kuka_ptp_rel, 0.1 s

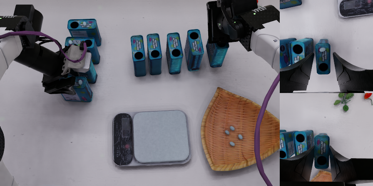R joints 19 116 97 -32 8 10, 486 -150 123, 62 7 -78, 12 -99 1, 35. L joints 0 110 84 -68 40 94, 348 229 98, -3 -64 -77, -100 4 1, 53. Camera 1 13 855, 39 5 -92, 4 -100 -4

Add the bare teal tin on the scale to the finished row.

R: PTP_REL {A1 -0.01, A2 0.03, A3 0.14, A4 -0.21, A5 -0.03, A6 -0.04}
R: GRIP(25.3)
L: GRIP(52.0)
